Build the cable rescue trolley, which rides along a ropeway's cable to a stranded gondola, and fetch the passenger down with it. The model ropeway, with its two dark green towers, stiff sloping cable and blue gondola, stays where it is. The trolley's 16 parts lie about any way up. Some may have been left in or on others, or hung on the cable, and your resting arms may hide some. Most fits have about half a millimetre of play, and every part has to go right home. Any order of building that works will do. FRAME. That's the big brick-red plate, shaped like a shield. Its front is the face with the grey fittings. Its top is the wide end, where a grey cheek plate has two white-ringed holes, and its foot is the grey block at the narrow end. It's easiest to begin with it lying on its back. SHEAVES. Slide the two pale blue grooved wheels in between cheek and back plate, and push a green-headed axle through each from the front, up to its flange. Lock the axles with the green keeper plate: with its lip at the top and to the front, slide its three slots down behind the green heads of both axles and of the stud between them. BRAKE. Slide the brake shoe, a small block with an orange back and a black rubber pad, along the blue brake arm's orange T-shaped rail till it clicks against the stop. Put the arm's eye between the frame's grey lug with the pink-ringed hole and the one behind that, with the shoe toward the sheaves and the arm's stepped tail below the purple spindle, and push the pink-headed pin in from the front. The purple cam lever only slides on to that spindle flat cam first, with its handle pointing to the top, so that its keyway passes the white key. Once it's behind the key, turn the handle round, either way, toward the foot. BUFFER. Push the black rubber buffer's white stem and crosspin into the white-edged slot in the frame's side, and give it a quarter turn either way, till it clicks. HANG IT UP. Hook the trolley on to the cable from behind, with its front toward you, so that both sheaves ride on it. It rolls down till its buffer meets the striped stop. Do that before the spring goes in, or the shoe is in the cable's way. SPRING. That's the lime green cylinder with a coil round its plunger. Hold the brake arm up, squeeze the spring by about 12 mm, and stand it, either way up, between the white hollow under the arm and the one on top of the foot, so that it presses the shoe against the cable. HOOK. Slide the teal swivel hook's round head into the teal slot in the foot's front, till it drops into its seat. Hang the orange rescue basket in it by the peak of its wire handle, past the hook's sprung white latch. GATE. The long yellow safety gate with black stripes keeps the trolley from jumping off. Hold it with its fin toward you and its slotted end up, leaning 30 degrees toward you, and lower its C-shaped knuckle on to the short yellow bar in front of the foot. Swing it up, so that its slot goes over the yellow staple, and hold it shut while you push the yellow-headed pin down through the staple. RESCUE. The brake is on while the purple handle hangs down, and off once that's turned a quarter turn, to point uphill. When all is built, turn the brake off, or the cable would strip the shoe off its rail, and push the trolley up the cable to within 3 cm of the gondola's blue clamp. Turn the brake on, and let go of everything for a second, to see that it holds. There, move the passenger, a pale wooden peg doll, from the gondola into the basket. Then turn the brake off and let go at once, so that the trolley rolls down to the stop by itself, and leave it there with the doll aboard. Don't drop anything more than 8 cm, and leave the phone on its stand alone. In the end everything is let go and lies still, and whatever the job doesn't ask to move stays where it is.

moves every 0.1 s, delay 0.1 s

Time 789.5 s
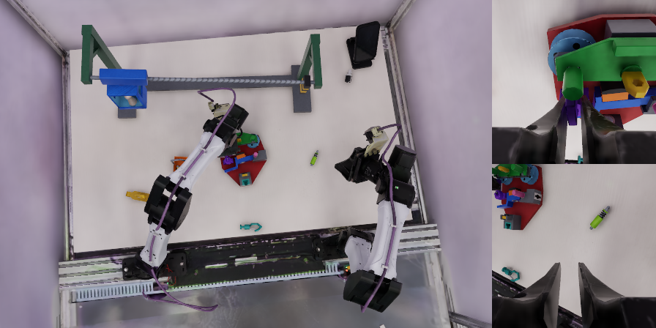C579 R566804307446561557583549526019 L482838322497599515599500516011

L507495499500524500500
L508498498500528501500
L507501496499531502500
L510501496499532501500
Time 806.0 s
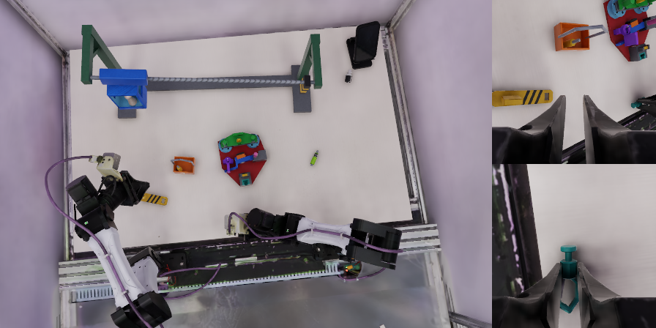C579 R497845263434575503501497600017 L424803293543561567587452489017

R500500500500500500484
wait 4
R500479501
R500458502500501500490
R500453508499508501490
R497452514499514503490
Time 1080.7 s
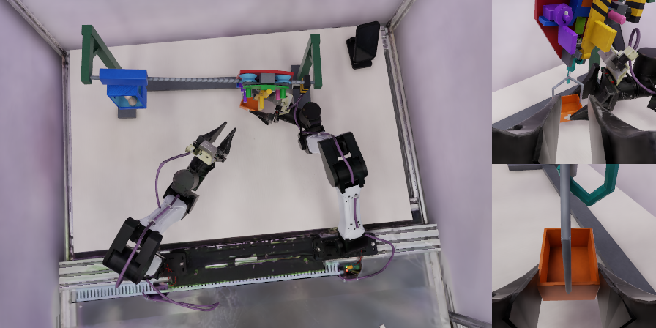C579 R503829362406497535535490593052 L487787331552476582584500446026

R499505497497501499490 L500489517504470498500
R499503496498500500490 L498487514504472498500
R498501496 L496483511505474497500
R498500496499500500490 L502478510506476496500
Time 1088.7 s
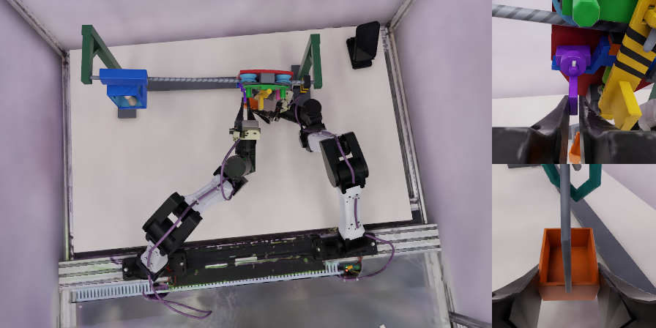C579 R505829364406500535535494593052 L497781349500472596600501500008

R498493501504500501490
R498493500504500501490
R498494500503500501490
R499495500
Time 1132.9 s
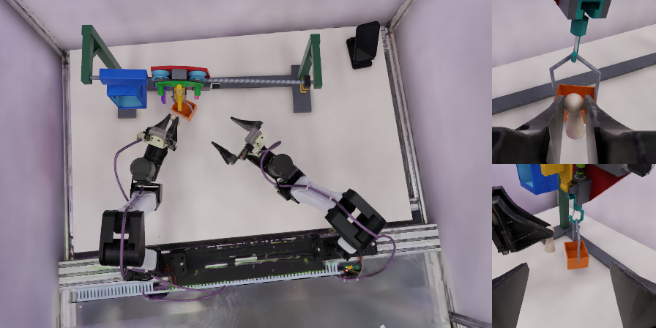C579 R480789328421482558559500581086 L443804343534492594594501466019

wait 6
L502503505
L505504510
L507506514
L508507515
L508505514
L509502514
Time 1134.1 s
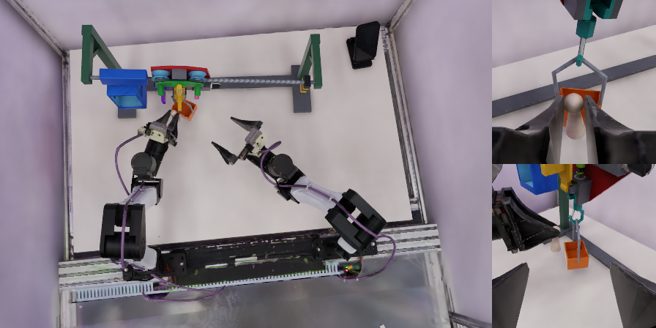C579 R480789328421482558559500581086 L443806348533493594594500466019

L509501513
L509501513
L509502513
L509503513
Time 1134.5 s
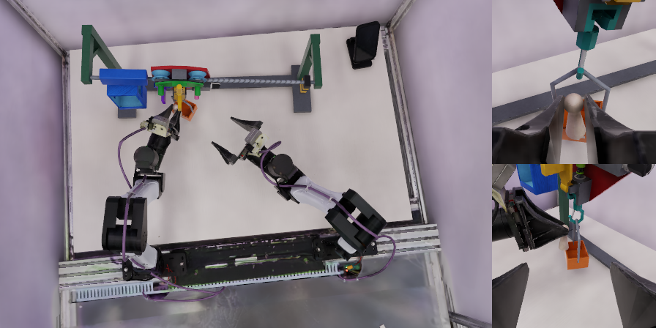C579 R480789328421482558559500581086 L445805352534492594594501466019

L509504513
L509506512
L508508508
L506508504
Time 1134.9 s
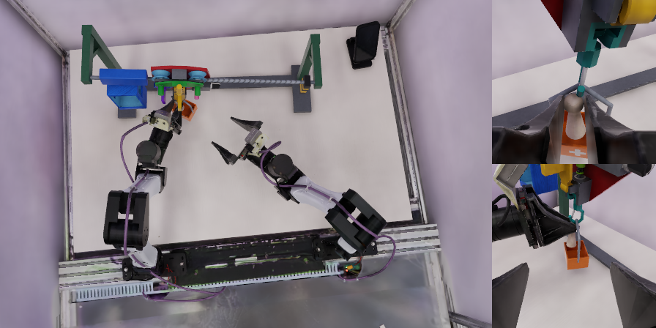C579 R480789328421482558559500581086 L446805356534490594594501466019

L505510502
L505513502
L505515502
L505515502
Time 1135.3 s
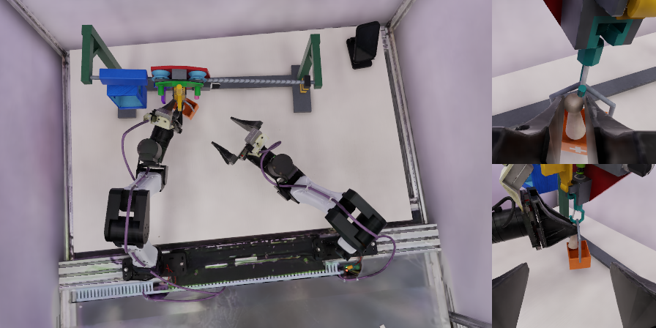C579 R480789328421482558559500581086 L446808357533493594594500467019

L505512501
L505509501
L505507501
L505506500503501501500
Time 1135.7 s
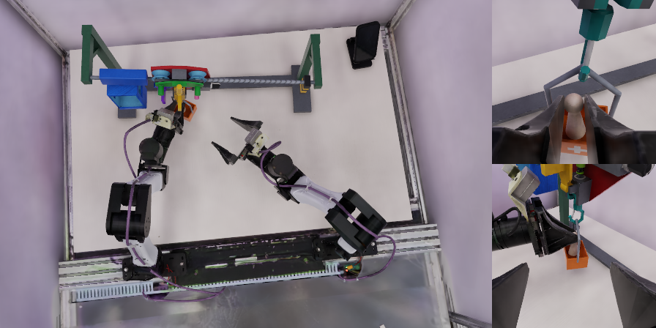C579 R480789328421482558559500581086 L446812358533495594594500467019

L505504500503501501500
L505503499503501501500
L506504499
L505504499
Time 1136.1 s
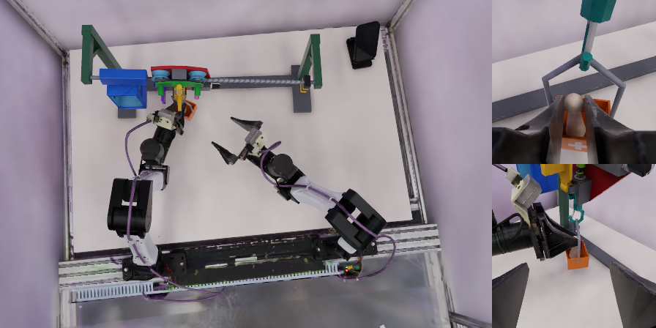C579 R480789328421482558559500581086 L446815358533494594594500467019

L505503499
L505502498
L505502498
L505502498
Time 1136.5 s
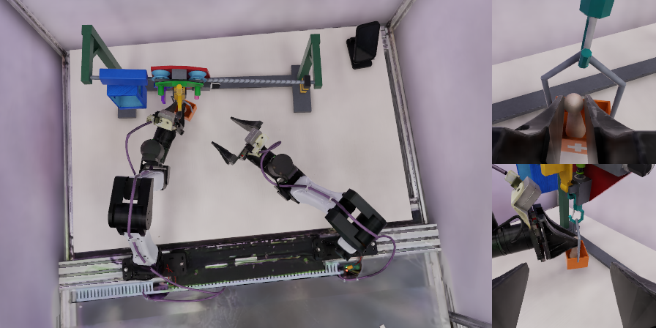C579 R480789328421482558559500581086 L446815358533493594594500467019

L505502498
L505502498
L505502498
L505502498
L503502498
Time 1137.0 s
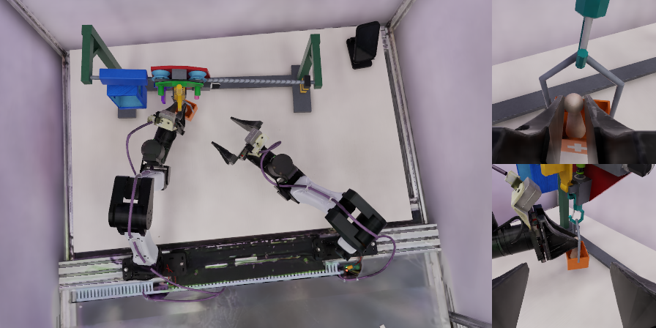C579 R480789328421482558559500581086 L447815358534492594594501466019

L501502499
L499502499
L499502499
L499502499
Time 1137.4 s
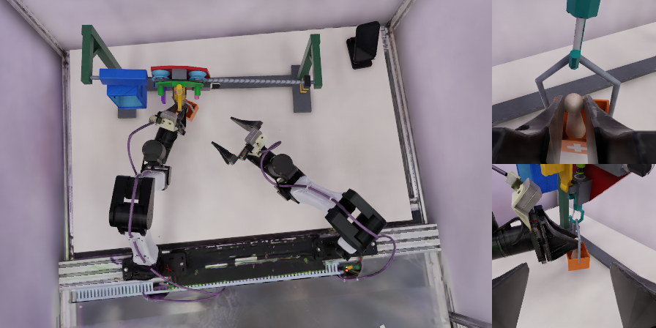C579 R480789328421482558559500581086 L448815358535492594594501465019

L499502499
L499502499
L499502499
L499502499
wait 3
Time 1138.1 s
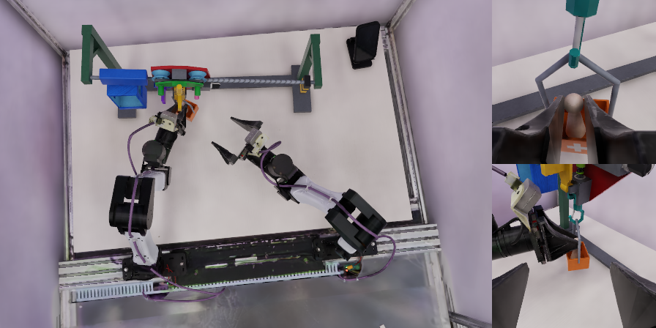C579 R480789328421482558559500581086 L448815358535492594594501465019

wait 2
L499501500499499500514
L500501500499499500512
L500501500499500500510
hold
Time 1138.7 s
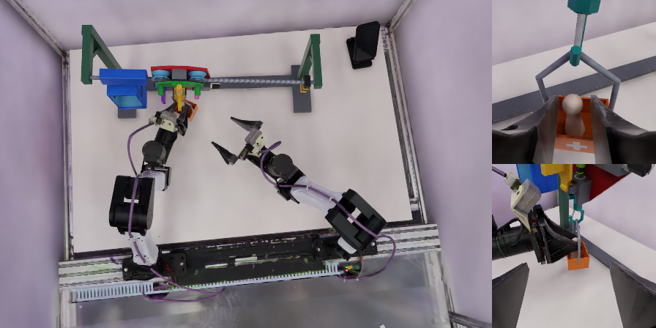C579 R480789328421482558559500581086 L447816358534492594594501466031

hold
hold
L498497494
L495494489501500500500
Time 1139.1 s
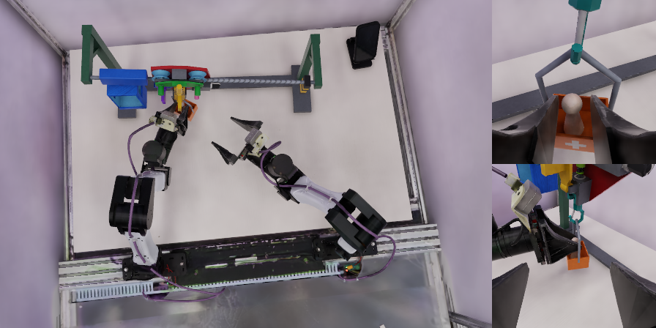C579 R480789328421482558559500581086 L447816358534493594594501466031

L491490479
L489480473
L491475479504500499500
L490473482505500499500
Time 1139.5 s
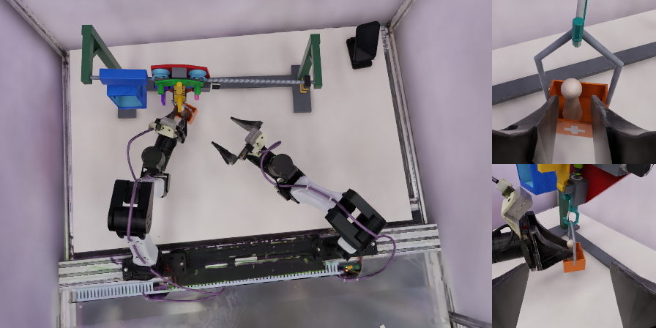C579 R480789328421482558559500581086 L446818350533497594594500467031

L491476484505500499500
L492481481504501499500
L492481483504501500500
L494480487504501500500
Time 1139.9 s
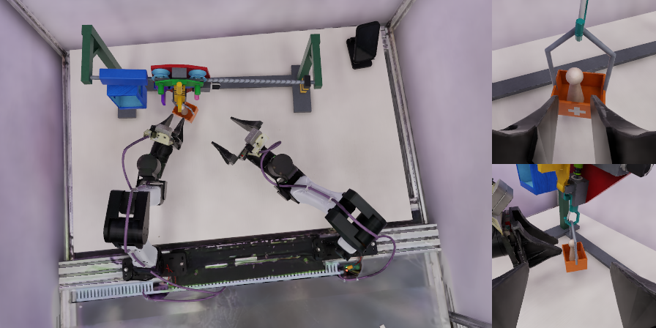C579 R480789328421482558559500581086 L444815346533496594594500467031

L495480489504501499500
L496483490504501499500
L495486490503501499500
L495487490
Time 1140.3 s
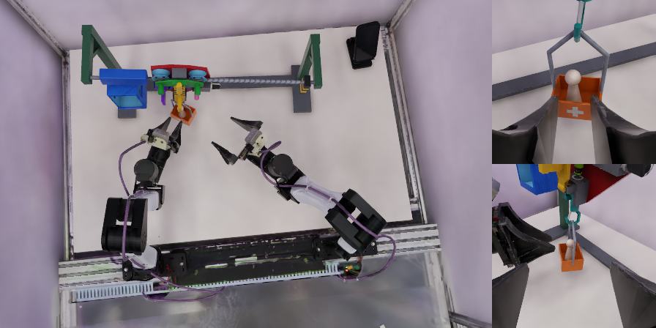C579 R480789328421482558559500581086 L443813343533495594594501467031

L495485491503501499500
L496485493504501499500
L498487496503501499500
L498490497
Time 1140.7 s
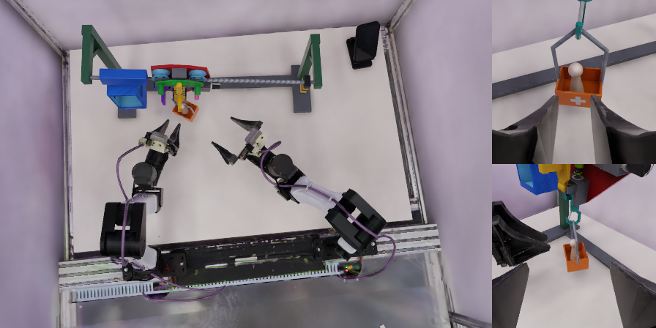C579 R480789328421482558559500581086 L442812341533495594594501467031

L499489498
L499489498
L498489498
L498490498
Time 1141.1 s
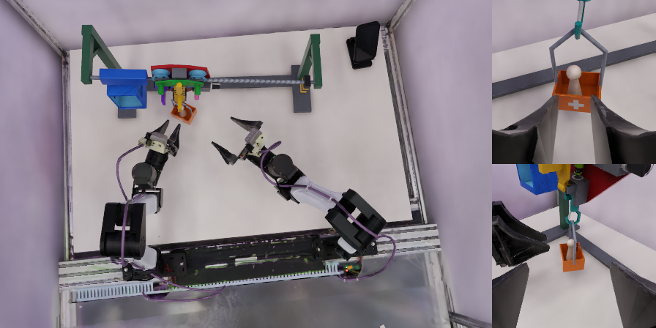C579 R480789328421482558559500581086 L442811340533494594594501467031

L499494499
hold
hold
hold
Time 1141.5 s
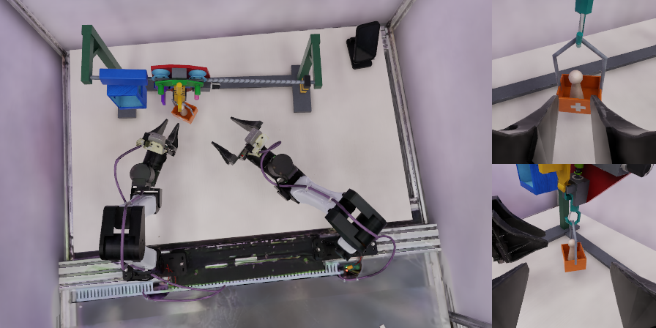C579 R480789328421482558559500581086 L441809340534492594594501466031

hold
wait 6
R513493498501503501500 L501487495500499500495
R526486495502505502500 L502473490500499500495
R537480492503507504500 L503459485
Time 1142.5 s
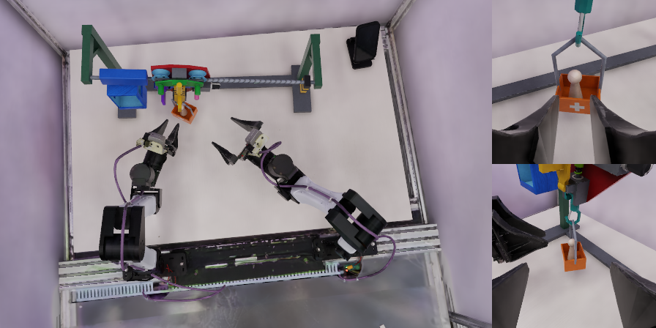C579 R481789328421483558559500581086 L441808340534493594594501466029

R533478496504507504500 L501462487501498500500
R533480498504508504500 L502470488498497500500
R534484497503509503500 L502479489494497500500
R540486496502510502500 L502476488493496500500
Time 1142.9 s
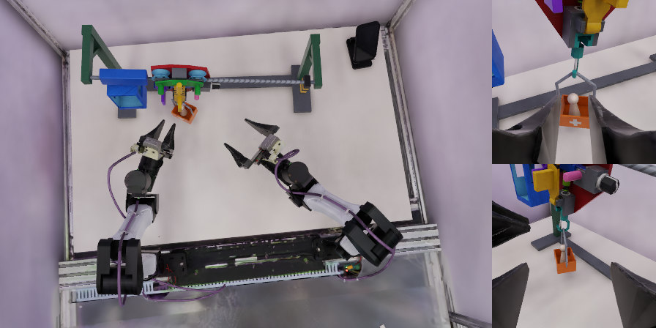C579 R493782325425476562564500577086 L442793334533489594594502467027

R533485498503509502500 L501474491496497500500
R533485498503509502500 L500471495498495500500
R533491498501509500500 L500476498497493500500
R539494497500510499500 L500476498496491500500
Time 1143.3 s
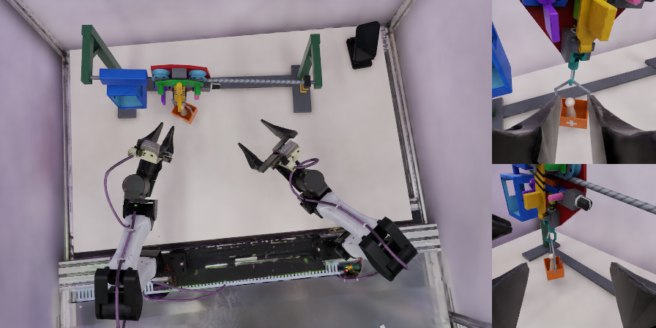C579 R503774322431469566569500572086 L442785331530489595595501470027

R531495499500509499500 L499476498498493500500
R532494499501509499500 L496477502500489500500
R531499500499509498500 L494483505500486500500
R538501500498510498500 L495485508500483500500
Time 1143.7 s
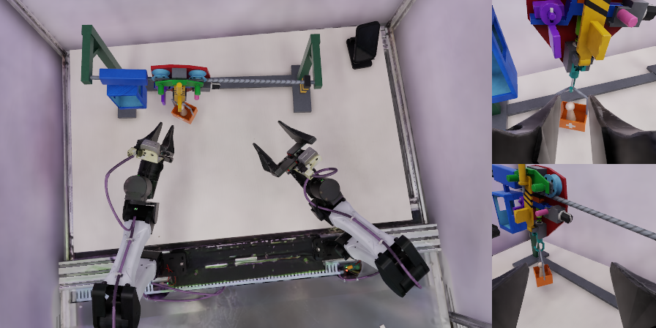C579 R514767320438463569574499567086 L443779330523490597597499476027

R530499500498508498500 L494484507501486501500
R530498499499508499500 L490481508503483501500
R529502500497508498500 L489482509503482501500
R533504500497508498500 L492483510503481500500
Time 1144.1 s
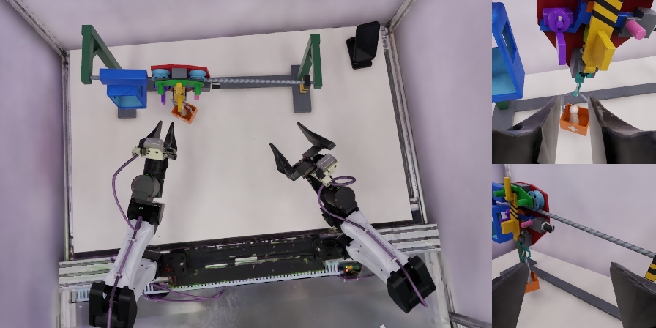C579 R525760318445458572580499560086 L443776330511489599599498489027

R527503500497507498500 L492484510503484501500
R521505501496505498500 L491486508503487501500
R515510503494503497500 L492485505503491501500
R513513505493503497500 L495484503504495501500
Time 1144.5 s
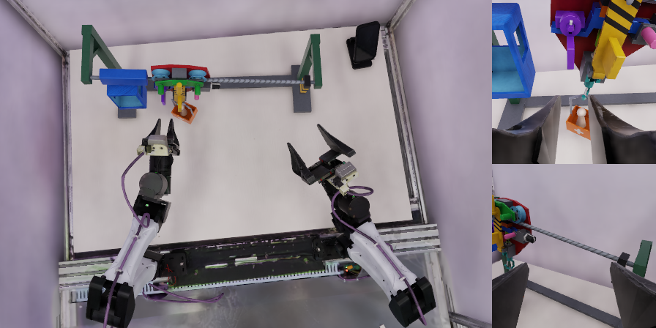C579 R535755315452453574584499554086 L442776332501490599600499499027

R511511504494502498500 L499484503504497501500
R506511503495501498500 L500485503504498501500
R504511504495500498500 L501485503504499501500
R503511504494500498500 L502487503503499501500
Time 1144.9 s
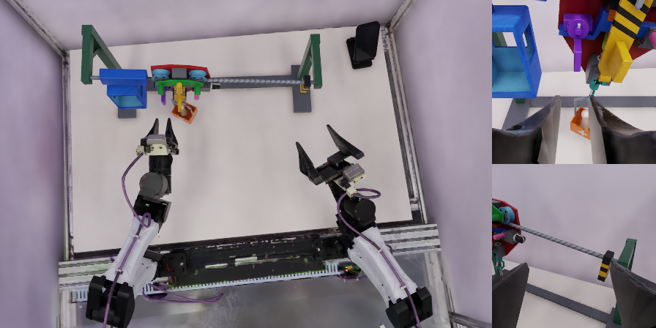C579 R540754315456453576587499550086 L441775332498489599600499502027

R503510504495500499500 L501492502
R503509503495499499500 L501498501
R503508503495499499500
R501509504495499499500
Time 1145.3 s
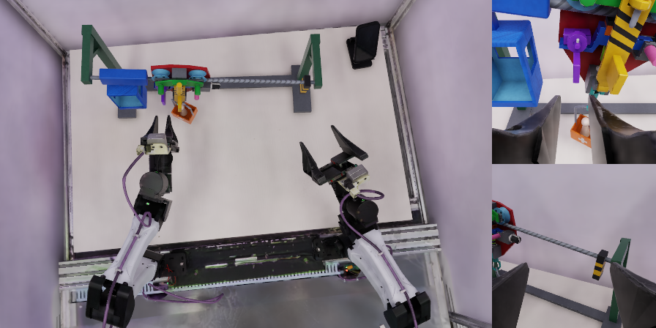C579 R542753315457453577588499548086 L441772333497486599600500503027

R498510504495498499500
R495510505495498498500
R496510505495498498500
R496510505495498498500
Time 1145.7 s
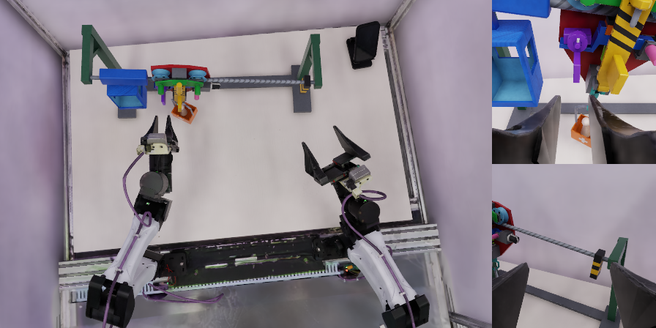C579 R543753315457453577588499548086 L441772333497486599600500503027

R496509504496498499500
R496507504496499499500
R497505503
R498504503
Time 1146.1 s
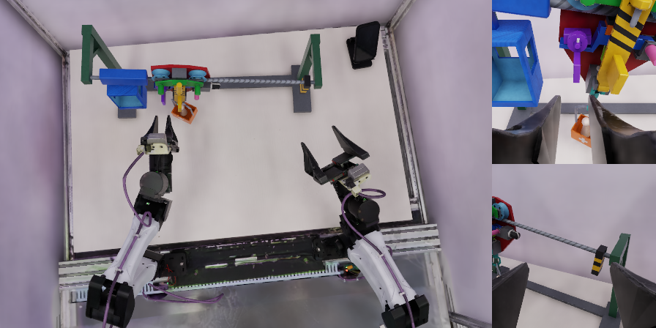C579 R543755315456456578587500549086 L441772333497486599600500503027

R499500502
R500497500
R501495499
R501494499
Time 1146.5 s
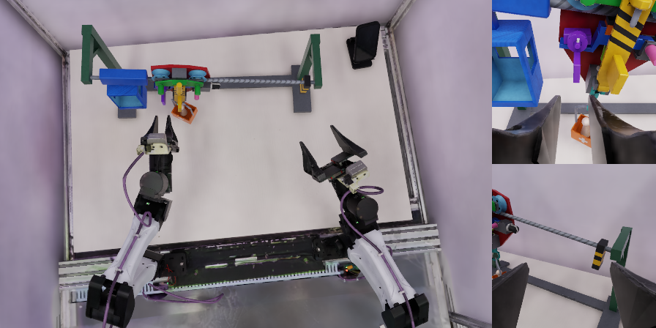C579 R542757316456459579587500549086 L441772333497486599600500503027

R501494499
R501495499
R500496499
R500498499
R500498499
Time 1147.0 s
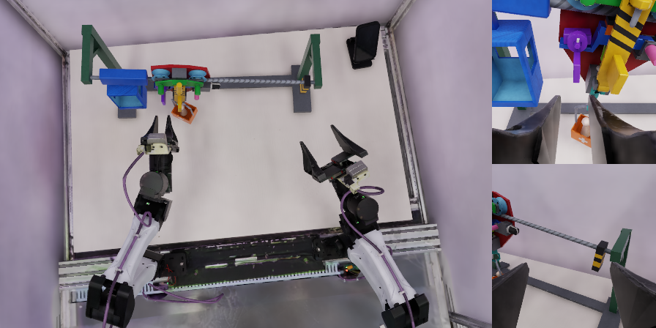C579 R542756316456458579587500549086 L441772333497486599600500503027

hold
hold
hold
R500498499
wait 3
L499501510
L499501518
L499500520501500500500
L499492520503500500500
L497483517506500499500
L497479517507500499500
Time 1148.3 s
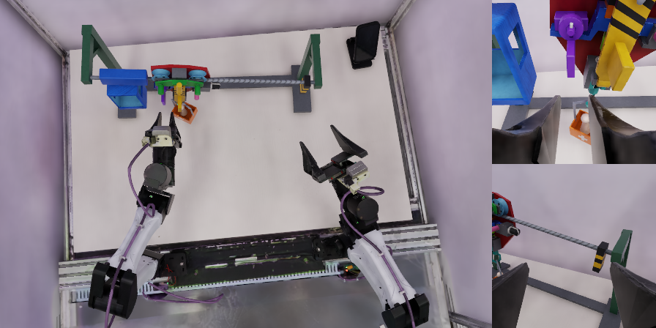C579 R542756316456458579587500549086 L442777338497491600600501503027

L497480515507500499500
L498483514506500499500
L497484510505500499500
L497484510505500499500
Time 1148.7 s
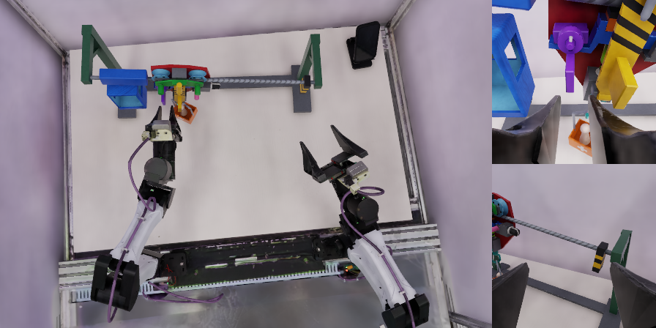C579 R542756316456457579587500549086 L442776342497489599600501503027

L496484510505500499500
L496485511504500499500
L496486509504500499500
L496485506504500499500
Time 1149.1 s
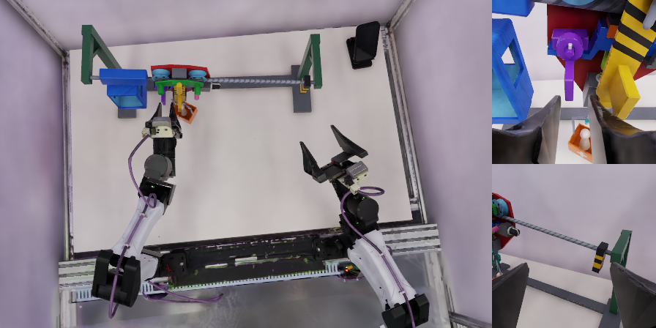C579 R542756316456457579587500549086 L442776344497489599600501503027

L497486504504501499500
L497486504504501499500
L497486504504500499500
L496486504504500499500
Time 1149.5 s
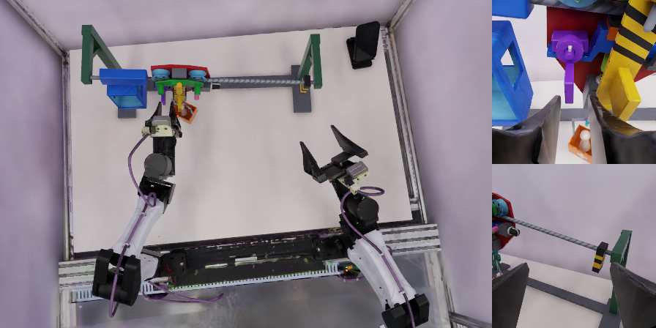C579 R542756316456457579587500549086 L442776344497488599600501503027

L497488503504500499500
L498493502
L500498501
hold
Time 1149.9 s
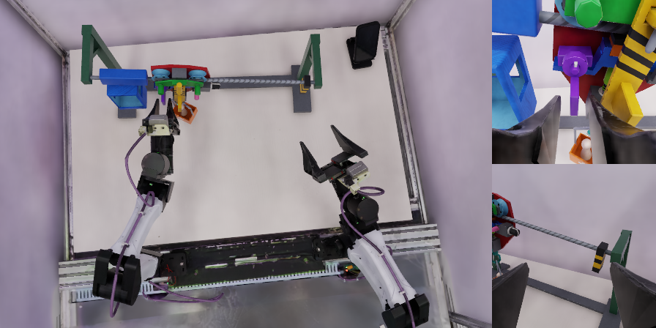C579 R542756316456457579587500549086 L441772345497485599600500503027

hold
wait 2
L500500500500500500494
L500500500499500500494
L500500500499500500487
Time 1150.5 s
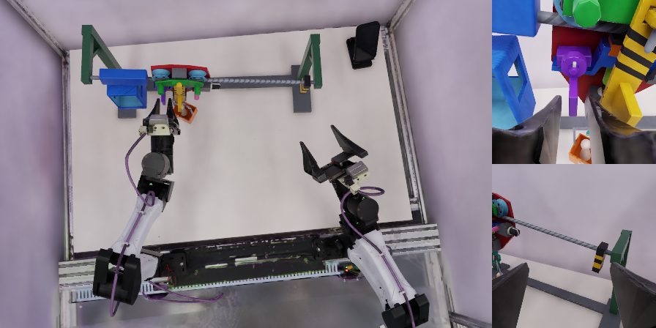C579 R542756316456457579587500549086 L441772345497485599600500503023

L500500500499500500488
L500502499499500500489
L500504499499500501492
L500504499499500501494
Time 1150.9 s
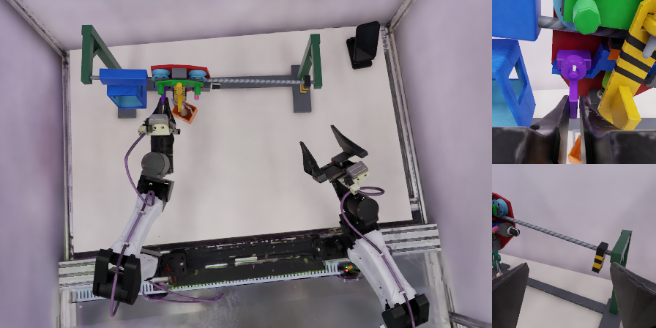C579 R542756316456457579587500549086 L441771345497484599600500503008

L500504499499500501495
L500504499499500501495
L500504499499500501495
L500503499499500501504
L499503499
L500503499
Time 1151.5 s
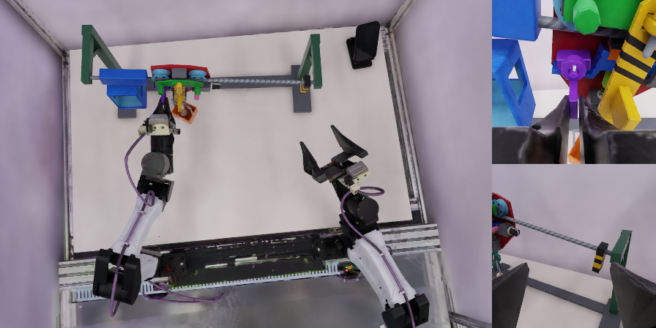C579 R542756316456457579587500549086 L441771345497484599600500503008

L500503499
L500503499
L500504499
L500503499
L500503499
L500503500
L500503499
L500503499
L500503499
L500503500
L500503500
L500503500
L500503500
L500503500
L499503500
L500503500
L500503500
L500503500
L499503500
L499503500
L498502500499499506490
L497502500498499513492
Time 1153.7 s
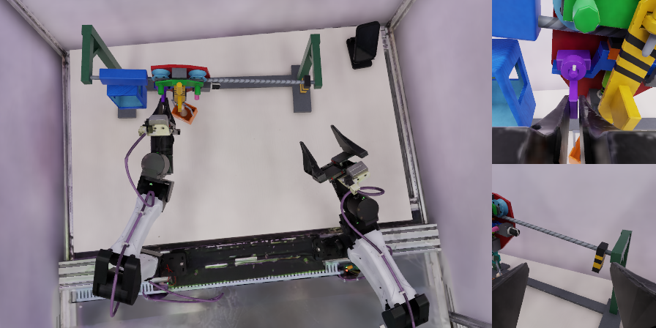C579 R542756316456457579587500549086 L441771345498484599600500502008

L496502500498499519493
L495502500498499522493
L495502500498499524493
L494501500498499525493
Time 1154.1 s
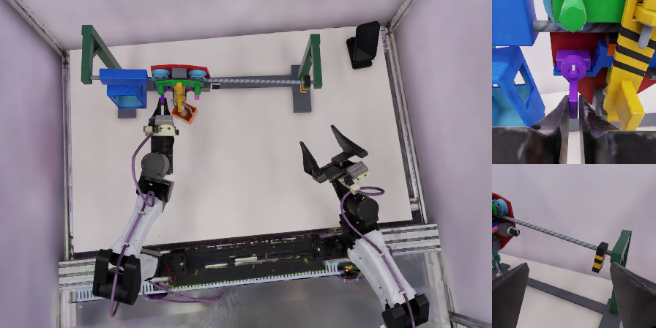C579 R542756316456457579587500549086 L441771345499484599599515503008

L494501500498499525493
L494501500497499526493
L494500500497499526493
L494500500497498526493
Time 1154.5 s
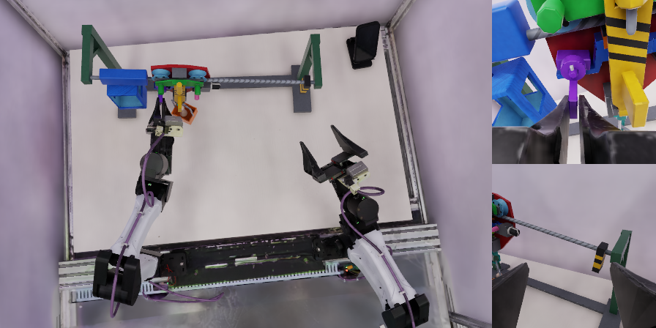C579 R542756316456457579587500549086 L440771345504485599591540503008

L493500500498498525493
L493499500497498525493
L492499500497498525493
L493499500497498526493
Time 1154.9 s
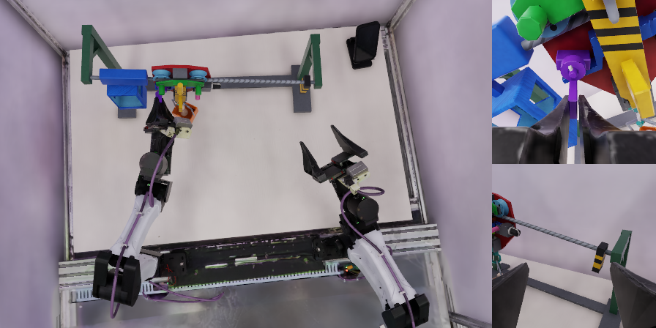C579 R542756316456457579587500549086 L439770345507486599580560503008

L493498500497497526493
L493498500497497526493
L493497500497497526493
L493497500497497526493
